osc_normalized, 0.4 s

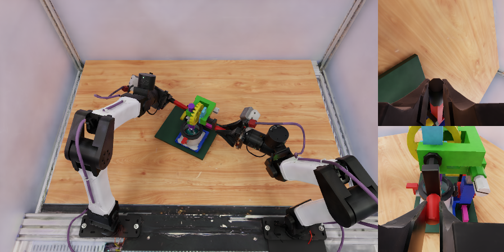R 288 -64 172, 47 88 2, 88 -47 3, 16. L 479 133 98, 71 -19 -68, 55 -46 70, 18. Camera -172 22 954, 52 2 -86, 1 -100 -2

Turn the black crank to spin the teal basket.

[-0.055, 0.035, 0.008, 0.000, 0.000, 0.000, 0.95, 0.000, 0.000, 0.000, 0.000, 0.000, 0.000, 0.90]
